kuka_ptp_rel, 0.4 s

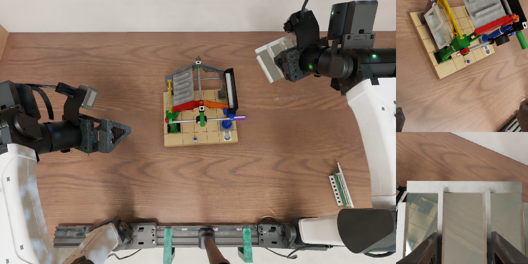R joints 5 94 97 -52 -15 -19, 437 -191 286, 62 27 -73, 43 -90 3, 42. L joints 20 74 77 -82 45 32, 255 228 266, 40 -60 -70, -35 -80 49, 92. Camera 62 32 784, 33 -1 -94, 0 -100 0

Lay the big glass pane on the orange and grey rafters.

R: PTP_REL {A1 0.79, A2 -6.70, A3 -7.56, A4 0.67, A5 -9.41, A6 -6.98}
R: GRIP(0.0)
L: GRIP(92.4)
